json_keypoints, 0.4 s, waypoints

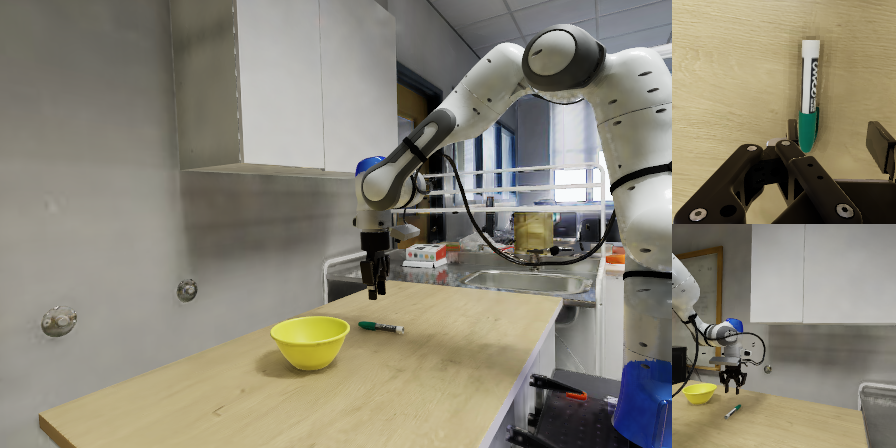R 565 -43 101, -1 0 -100, -14 99 0, 55. Camera 63 804 340, 59 -80 -5, -80 -59 -4
{"arm": {"points": [566.7, -43.6, 221.4, 570.5, -80.5, 101.3, 560.3, -6.3, 101.6]}}

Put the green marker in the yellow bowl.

{"arm": {"points": [560.9, -55.6, 225.4, 565.7, -92.0, 105.1, 555.3, -17.5, 105.7]}}
